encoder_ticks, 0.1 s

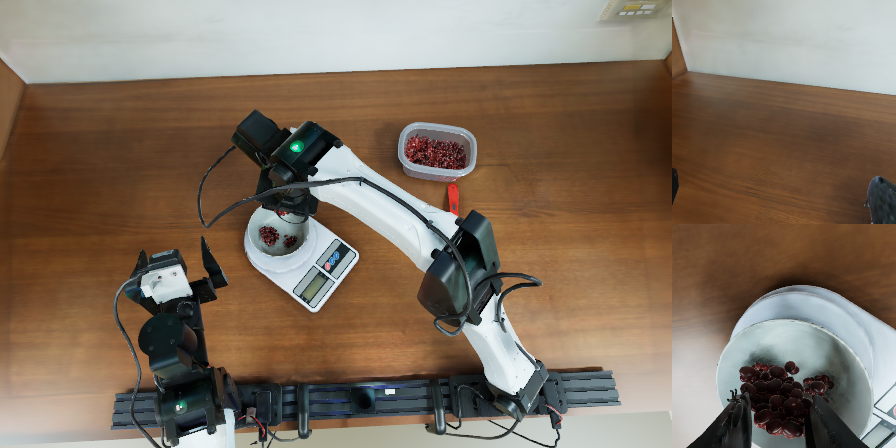R joints 49 130 126 -70 1 61, 337 135 146, 20 21 -96, -18 -95 -25, 22. L joints 15 3 5 -7 0 1, 236 308 186, 96 25 -11, 25 -97 0, 95. Camera -15 51 864, 39 -1 -92, -4 -100 0
2607,3523,3486,1250,2055,2746,22,2218,2086,2099,1969,2053,2065,95

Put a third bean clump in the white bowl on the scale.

2612,3588,3493,1257,2048,2778,20,2218,2086,2099,1969,2053,2065,95
